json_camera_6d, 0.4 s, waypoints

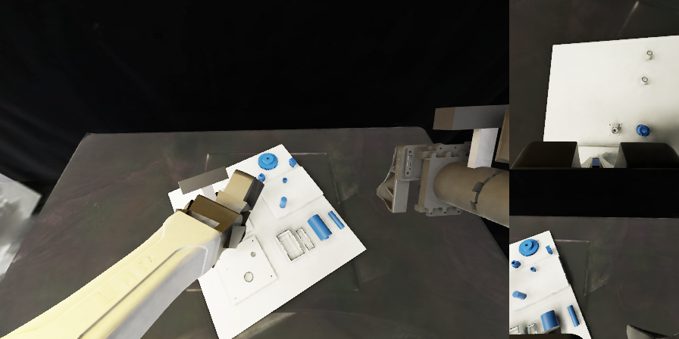R 265 41 386, -5 -22 97, 100 -6 4, 74. L -94 150 521, -35 7 93, 88 -32 36, 7. Camera 553, -1 -56 -83
{"right": {"position": [0.265, 0.041, 0.386], "rotation": [-0.046, -0.974, -0.220, 0.998, -0.055, 0.036], "gripper": 0.074}, "left": {"position": [-0.094, 0.150, 0.521], "rotation": [-0.322, -0.945, -0.055, 0.878, -0.320, 0.356], "gripper": 0.007}}

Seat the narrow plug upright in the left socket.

{"right": {"position": [0.265, 0.041, 0.386], "rotation": [-0.046, -0.975, -0.219, 0.998, -0.055, 0.036], "gripper": 0.074}, "left": {"position": [-0.094, 0.157, 0.521], "rotation": [-0.375, -0.919, -0.124, 0.882, -0.395, 0.258], "gripper": 0.000}}
